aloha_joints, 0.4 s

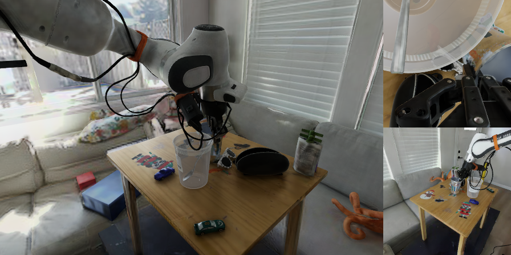R joints 0 3 -8 -113 13 130 15, 632 -46 104, 27 13 -95, 45 86 25, 7. Camera 132 -453 413, 64 67 -39, 72 -70 -2
[0.007, 0.045, -0.134, -1.971, 0.225, 2.272, 0.266, 0.08]

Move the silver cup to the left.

[-0.011, 0.038, -0.136, -1.988, 0.437, 2.301, 0.112, 0.07]
